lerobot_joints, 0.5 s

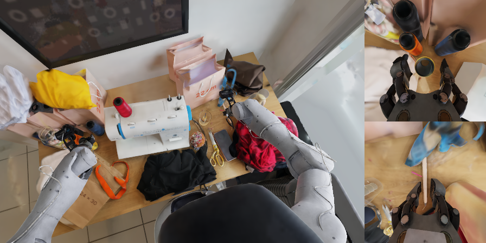R joints -42 -44 35 -72 -26 20 55, 510 -346 18, 34 0 -94, 0 -100 0, 22. L joints 21 -32 -1 -83 -12 40 -14, 549 424 106, 61 22 -76, 34 -94 0, 74. Camera 213 23 1015, 30 -10 -95, -29 -96 0
{"right_j1.pos": -41.7, "right_j2.pos": -44.4, "right_j3.pos": 35.1, "right_j4.pos": -71.8, "right_j5.pos": -26.2, "right_j6.pos": 20.0, "right_j7.pos": 54.5, "right_grip.pos": 18, "left_j1.pos": 21.3, "left_j2.pos": -31.9, "left_j3.pos": -1.4, "left_j4.pos": -82.6, "left_j5.pos": -12.5, "left_j6.pos": 40.0, "left_j7.pos": -13.8, "left_grip.pos": 61}

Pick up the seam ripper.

{"right_j1.pos": -42.0, "right_j2.pos": -45.2, "right_j3.pos": 34.9, "right_j4.pos": -70.3, "right_j5.pos": -26.3, "right_j6.pos": 19.2, "right_j7.pos": 53.6, "right_grip.pos": 18, "left_j1.pos": 21.3, "left_j2.pos": -31.9, "left_j3.pos": -1.4, "left_j4.pos": -82.6, "left_j5.pos": -12.5, "left_j6.pos": 40.0, "left_j7.pos": -13.8, "left_grip.pos": 62}
